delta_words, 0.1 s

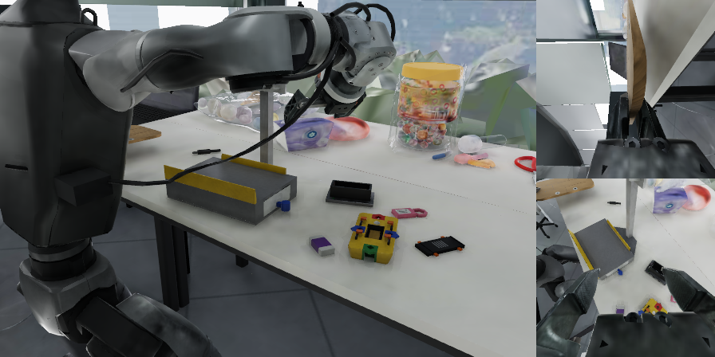R 72 173 674, -30 67 68, 91 0 41, 85. L -461 304 897, 22 4 97, -2 100 -4, 7. Camera 359, 0 38 92, 100 0 0

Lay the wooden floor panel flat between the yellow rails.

R open 1 L right 32 up 20 near 22 tipaway 2 cw 12 tipright 1 close 7
